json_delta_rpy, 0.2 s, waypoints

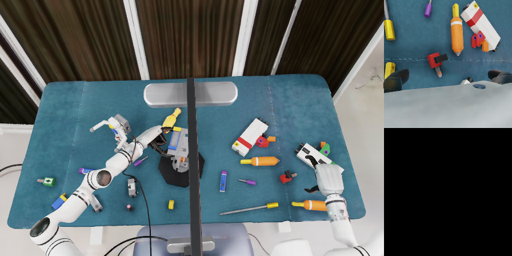R 345 -441 160, 46 42 -78, 88 -7 48, 106, tips -15 67 144, -23 161 147, -24 69 86, -40 74 74, -55 78 62. L 478 42 184, -23 -84 -50, 96 -28 1, 76, tips -11 80 136, 2 146 151, 10 72 83, 28 75 80, 45 79 71. Camera -43 0 1238, 49 -2 -87, -6 -100 -1

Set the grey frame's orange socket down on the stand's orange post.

{"right": {"thumb": {"thumb_x": 0.0, "thumb_y": -0.1, "thumb_z": 0.0}, "index": {"index_x": 0.0, "index_y": 0.1, "index_z": 0.0}}, "left": {"position": {"x": 0.2, "y": 0.1, "z": -0.2}, "rotation": {"roll": -0.1, "pitch": 0.0, "yaw": -0.1}, "grip": 0.94, "thumb": {"thumb_x": 0.0, "thumb_y": -0.3, "thumb_z": 0.2}, "index": {"index_x": 0.0, "index_y": -0.5, "index_z": 0.1}}}
